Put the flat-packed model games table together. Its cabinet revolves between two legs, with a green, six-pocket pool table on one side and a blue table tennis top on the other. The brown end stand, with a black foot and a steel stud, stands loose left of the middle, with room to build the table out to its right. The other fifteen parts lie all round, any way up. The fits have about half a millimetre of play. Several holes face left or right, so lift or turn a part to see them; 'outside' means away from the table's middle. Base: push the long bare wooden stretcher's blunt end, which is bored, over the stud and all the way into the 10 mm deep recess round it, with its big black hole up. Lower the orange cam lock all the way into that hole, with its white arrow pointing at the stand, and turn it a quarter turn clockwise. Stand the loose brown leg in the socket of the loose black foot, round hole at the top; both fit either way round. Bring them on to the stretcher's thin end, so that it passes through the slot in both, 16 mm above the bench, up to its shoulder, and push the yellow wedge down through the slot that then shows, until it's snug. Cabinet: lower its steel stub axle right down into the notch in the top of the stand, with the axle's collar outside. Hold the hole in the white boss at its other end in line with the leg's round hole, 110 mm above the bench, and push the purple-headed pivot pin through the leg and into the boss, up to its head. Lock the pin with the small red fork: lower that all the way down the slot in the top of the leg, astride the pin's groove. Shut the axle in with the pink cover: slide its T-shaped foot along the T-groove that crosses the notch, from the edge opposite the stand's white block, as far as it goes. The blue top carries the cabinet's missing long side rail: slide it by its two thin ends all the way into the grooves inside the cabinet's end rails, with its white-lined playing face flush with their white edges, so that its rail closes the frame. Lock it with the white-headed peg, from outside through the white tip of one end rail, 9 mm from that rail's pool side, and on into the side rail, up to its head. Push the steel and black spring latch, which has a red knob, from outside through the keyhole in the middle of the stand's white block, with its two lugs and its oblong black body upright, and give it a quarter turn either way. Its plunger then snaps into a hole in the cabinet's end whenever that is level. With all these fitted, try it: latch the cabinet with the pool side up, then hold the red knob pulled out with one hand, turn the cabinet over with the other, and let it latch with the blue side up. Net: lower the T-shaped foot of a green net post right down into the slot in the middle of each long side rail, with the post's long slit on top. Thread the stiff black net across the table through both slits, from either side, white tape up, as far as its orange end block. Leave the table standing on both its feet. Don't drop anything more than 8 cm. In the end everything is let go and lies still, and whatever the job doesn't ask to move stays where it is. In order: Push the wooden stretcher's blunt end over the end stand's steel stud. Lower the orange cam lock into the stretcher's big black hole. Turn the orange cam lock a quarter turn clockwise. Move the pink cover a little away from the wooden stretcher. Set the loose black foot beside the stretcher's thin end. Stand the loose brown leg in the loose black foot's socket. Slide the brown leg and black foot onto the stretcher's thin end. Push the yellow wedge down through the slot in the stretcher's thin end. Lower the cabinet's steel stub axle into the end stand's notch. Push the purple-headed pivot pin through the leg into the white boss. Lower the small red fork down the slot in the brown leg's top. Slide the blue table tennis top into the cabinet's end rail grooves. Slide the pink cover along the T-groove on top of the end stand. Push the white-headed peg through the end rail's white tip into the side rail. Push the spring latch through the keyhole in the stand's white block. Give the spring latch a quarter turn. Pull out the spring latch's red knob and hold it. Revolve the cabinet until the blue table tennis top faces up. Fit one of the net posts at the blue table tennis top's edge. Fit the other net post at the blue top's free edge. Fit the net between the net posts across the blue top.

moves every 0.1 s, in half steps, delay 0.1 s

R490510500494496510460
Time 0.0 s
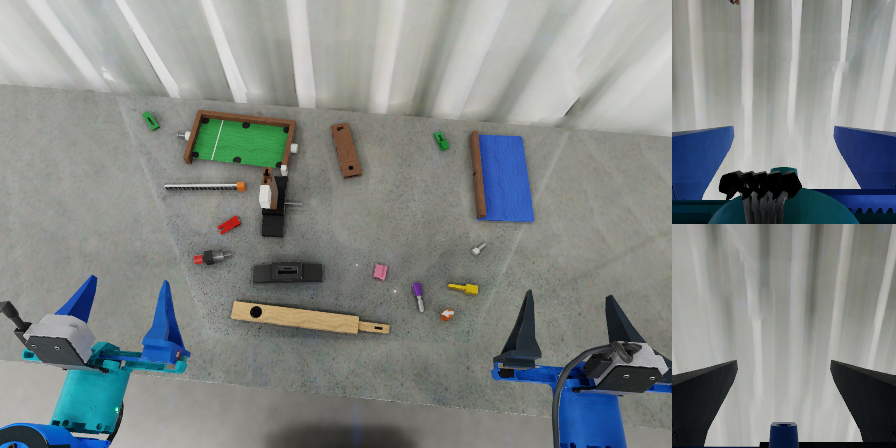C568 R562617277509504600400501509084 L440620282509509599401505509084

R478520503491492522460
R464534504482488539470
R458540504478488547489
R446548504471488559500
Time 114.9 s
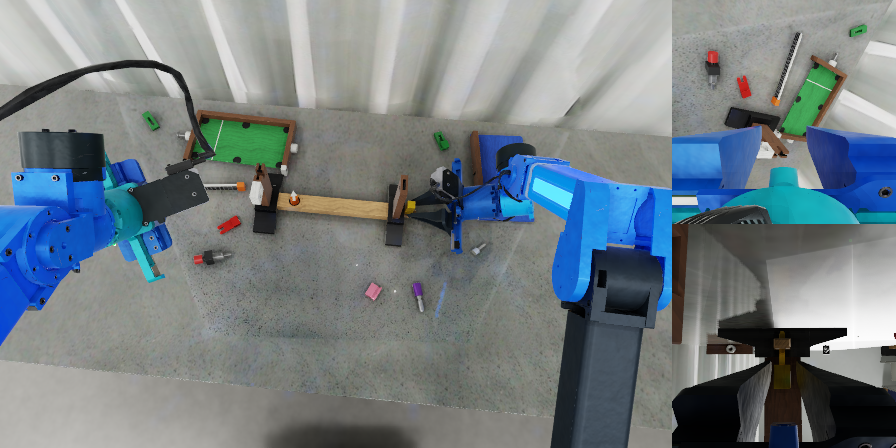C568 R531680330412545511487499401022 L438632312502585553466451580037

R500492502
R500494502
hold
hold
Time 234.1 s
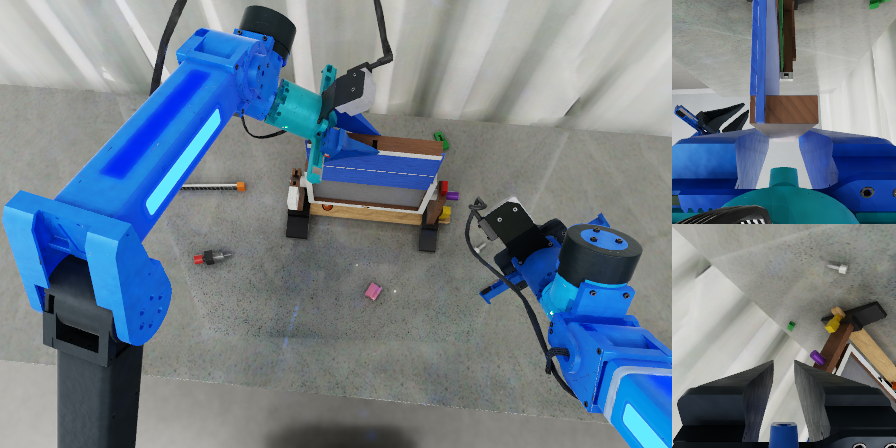C568 R563644307504563577425553461018 L513627331586551491512497599024

hold
L500508500
L500518502
L500522502
L500522502
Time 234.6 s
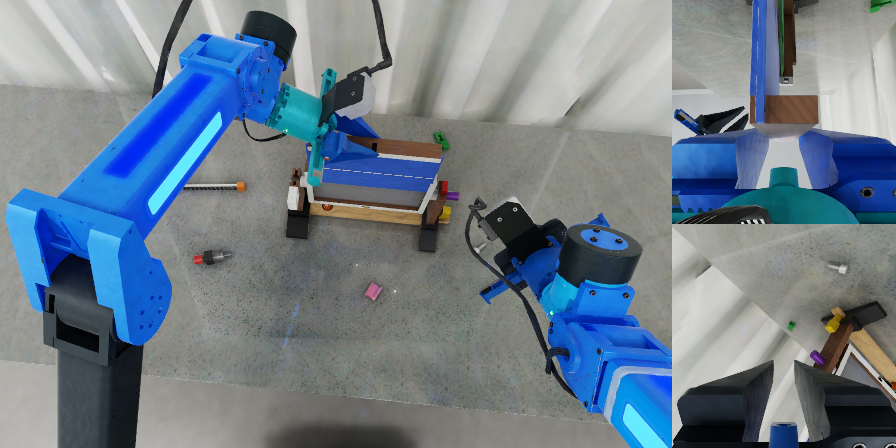C568 R563644307504563577425553461018 L513629331586551491512497599024

L500514502
L500512502
L498512500
L498514502
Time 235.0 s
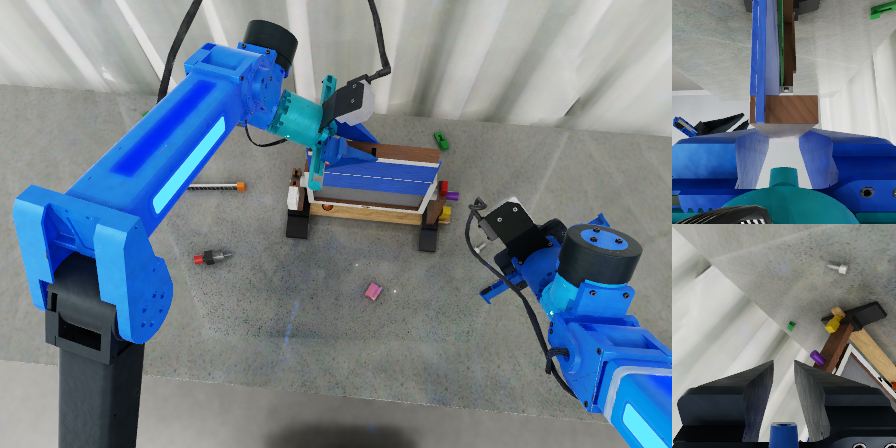C568 R563644307504563577425553461018 L513633331586551491512497599024

L500514502
L500514502
L498514502
L498508502
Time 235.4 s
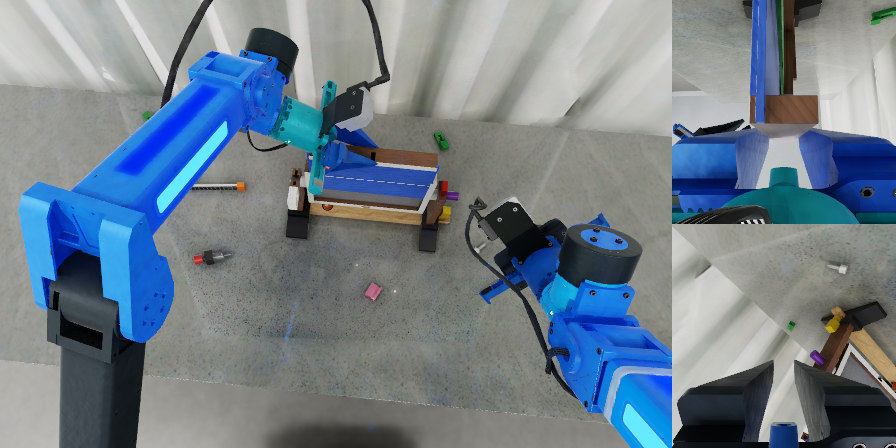C568 R563644307504563577425553461018 L513635331586551491512497599024

hold
hold
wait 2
L500506500
L500512500
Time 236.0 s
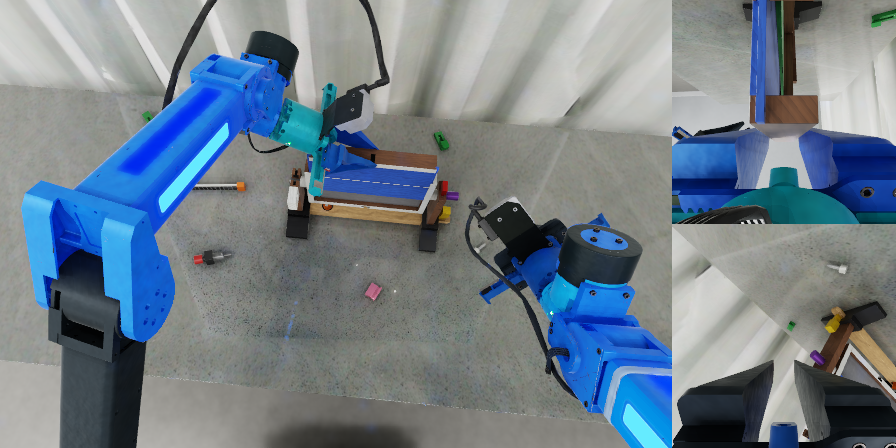C568 R563644307504563577425553461018 L513636331586551491512497599024

L500516500
L500516502
L500516502
L500516500
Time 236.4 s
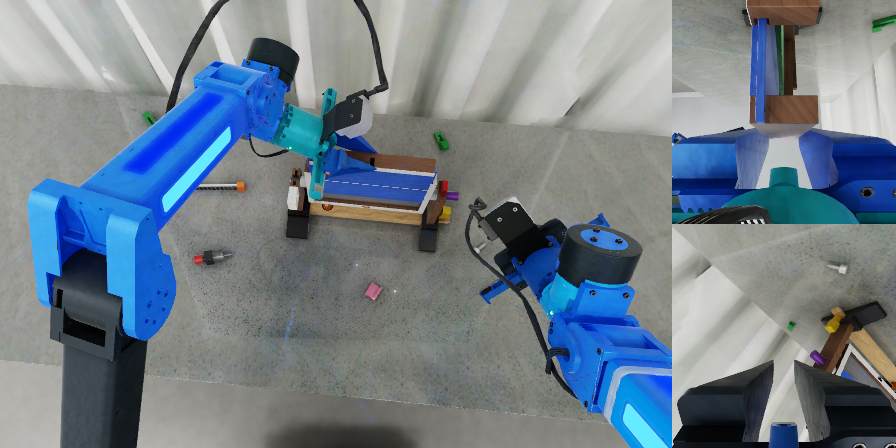C568 R563644307504563577425553461018 L513639331586551491512497599024

L500516500
L500516502
L500516502
L500518500
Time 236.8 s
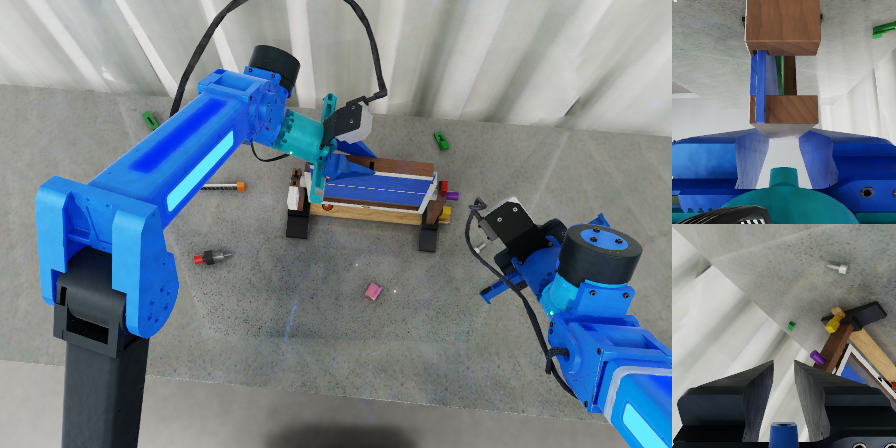C568 R563644307504563577425553461018 L513643332586551491512497599024

L500516500
L500516500
L500510500
L500510500
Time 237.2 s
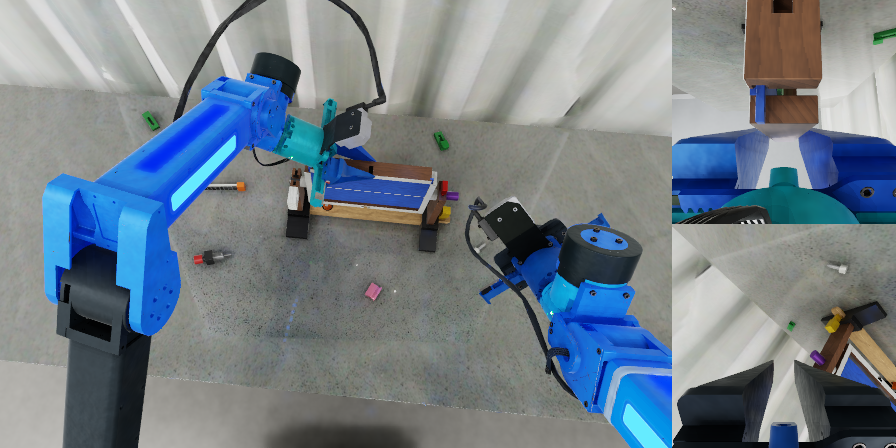C568 R563644307504563577425553461018 L513645332586551491512497599024

L500512500
L500510500
L500512500
L500514500
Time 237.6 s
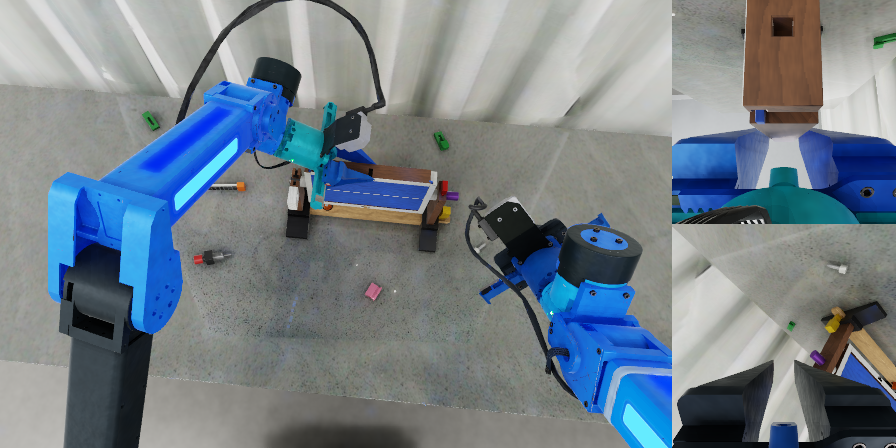C568 R563644307504563577425553461018 L513647332586551491512497599024

L500512500
L500506500
L500504500
L500504500
L500504500
L498506502
L500504500
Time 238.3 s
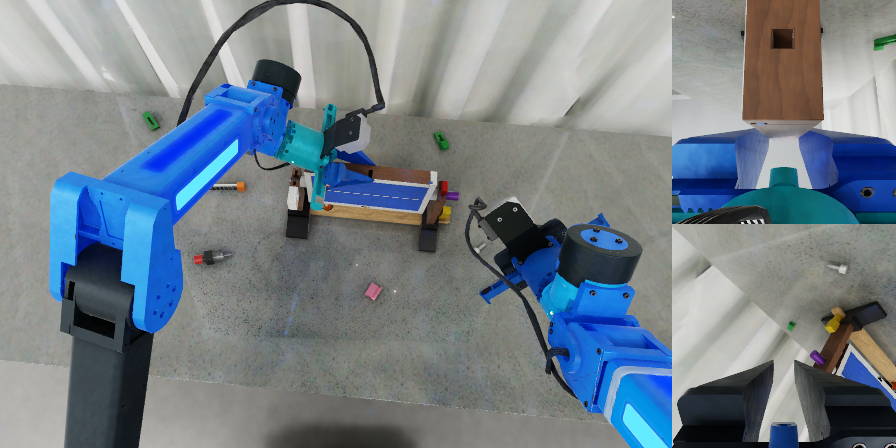C568 R563644307504563577425553461018 L513648332586551491512497599024

L500504500
L498504502
L498504502
L498504500
hold
L498504502
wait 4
L500500498508500500490
L500498494514500497490
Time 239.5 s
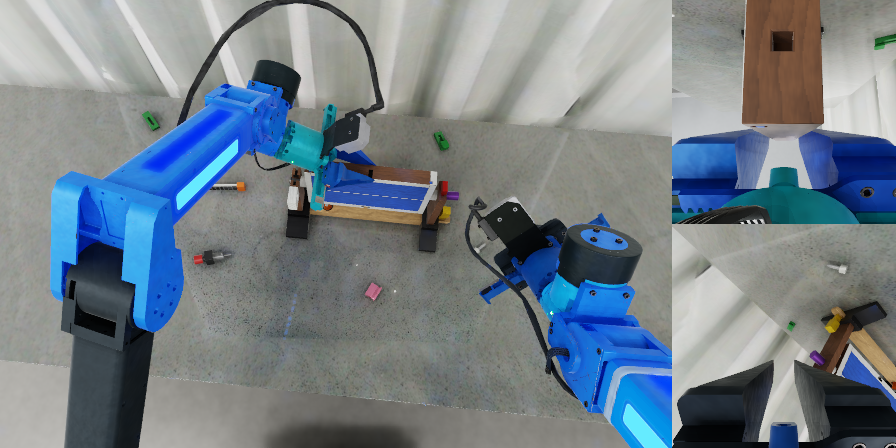C568 R563644307504563577425553461018 L513648332586550491513497599024

L500500492522500497490
L500500490526500499490
L499502488532498499490
L499502486536498498490
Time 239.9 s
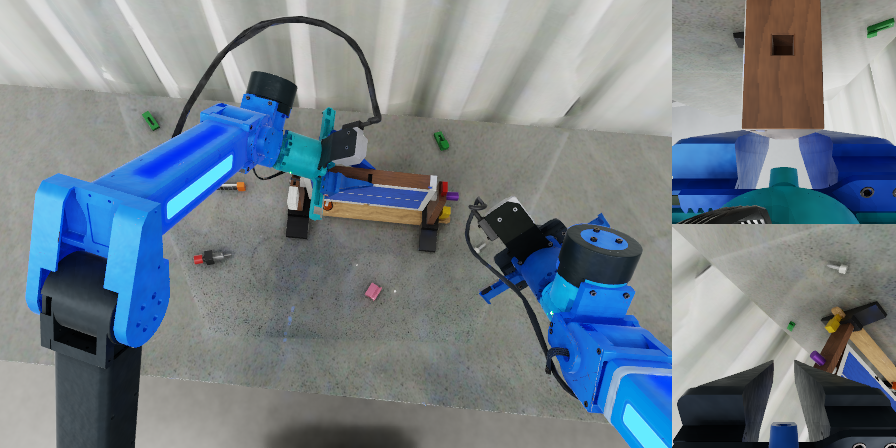C568 R563644307504563577425553461018 L513648329588548499513480597024

L499504488538498498490
L499504488540498498490
L499506488540498498490
L499506488540498496490
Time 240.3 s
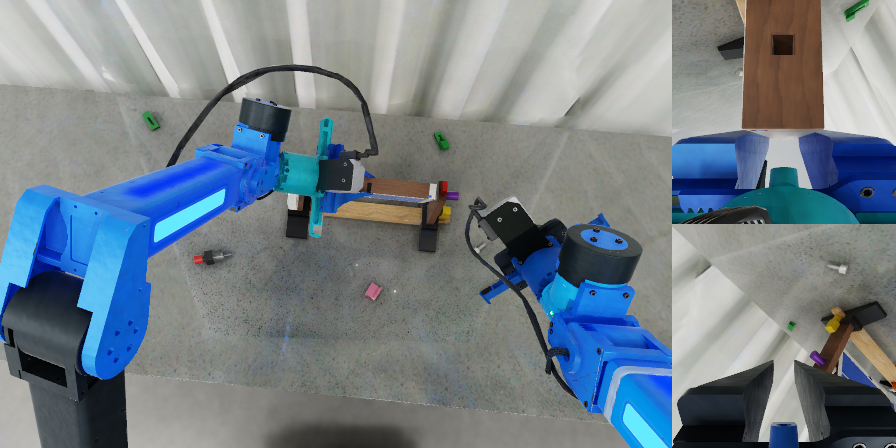C568 R563644307504563577425553461018 L512649327589545509512459590024

L499506488540498496490
L499508488538498498490
L500504494524498499490
L500504496522498499490
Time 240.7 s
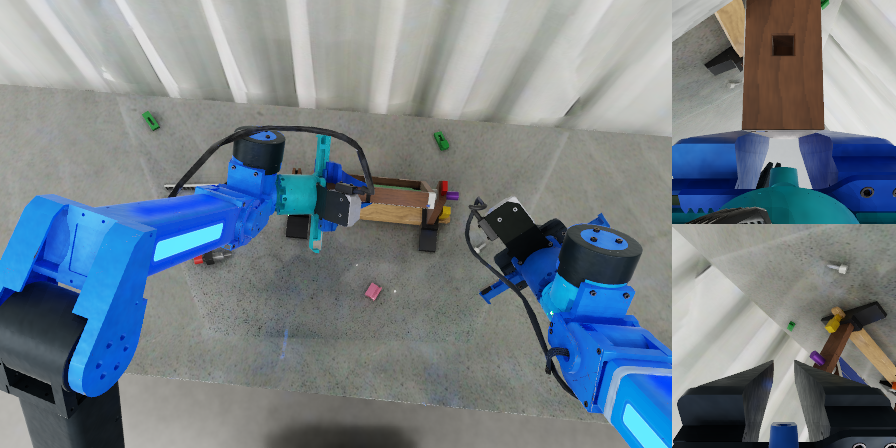C568 R563644307504563577425553461018 L512651324590538520510437577024

L500506494526496499490
L500506494520496499490
L500504496516498499490
L500504496518498499490
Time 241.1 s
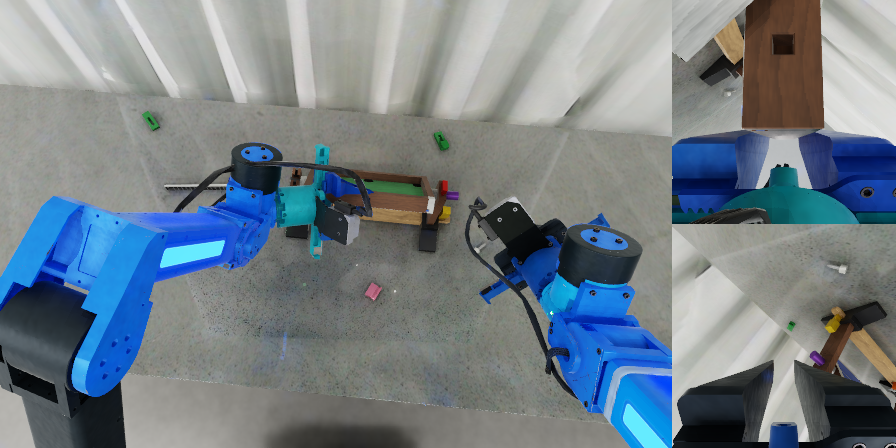C568 R563644307504563577425553461018 L512652323591534525509427568024

L500504496518498499490
L500504496516498499490
L500502498508498500490
hold
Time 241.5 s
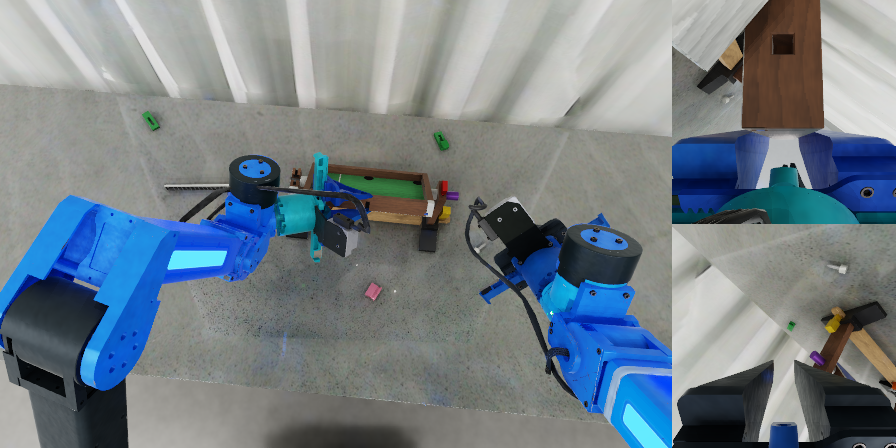C568 R563644307504563577425553461018 L512653322591530528508420559024

hold
hold
L500500500498498502514
L500500500498498502514
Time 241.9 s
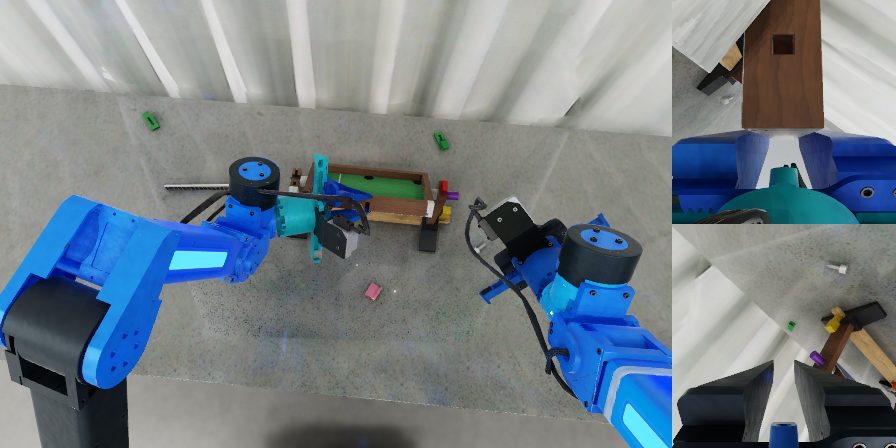C568 R563644307504563577425553461018 L512653322591530529508420559025

L500496498498500500510
L504490494
L504490494
L504494494
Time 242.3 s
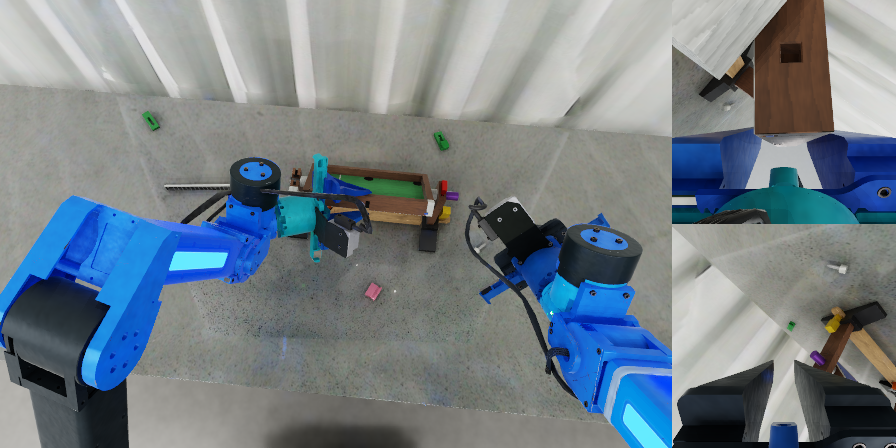C568 R563644307504563577425553461018 L511654322590532531508420559037

L502496496
hold
hold
hold
